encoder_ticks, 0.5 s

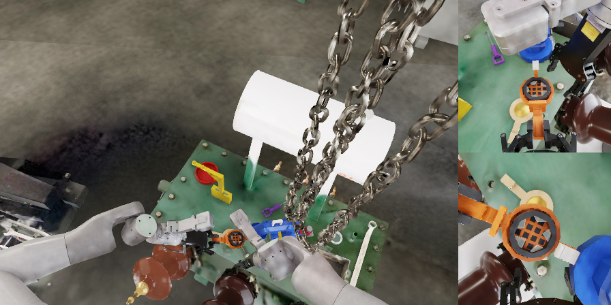R joints 83 17 -107 -90 107 48 -22, 401 46 60, 15 28 -95, 86 -52 -2, 60. L joints -40 77 64 -117 -57 25 -19, 388 164 115, 40 -62 -67, -84 -54 -1, 14. Camera 149 0 1107, 47 22 -86, 43 -90 0
2995,2241,834,1029,3261,2599,1799,60,1590,2929,2778,714,1398,2332,1837,14

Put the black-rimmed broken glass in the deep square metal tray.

3019,2462,821,865,3026,2443,2054,62,1590,2929,2778,714,1398,2332,1837,0
